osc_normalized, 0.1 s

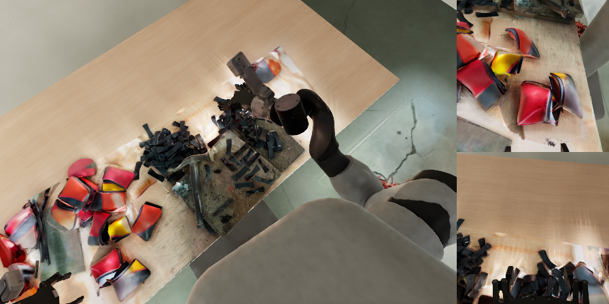R 464 -227 158, 79 11 -60, 16 -99 3, 71. L 277 430 72, -7 -60 -79, -97 -14 19, 71. Camera 132 19 834, 26 -19 -95, -59 -81 0

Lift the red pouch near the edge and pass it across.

[0.000, 0.000, 0.000, 0.000, 0.000, 0.000, -1.00, -0.002, -0.049, -0.034, -0.061, 0.042, -0.020, -1.00]
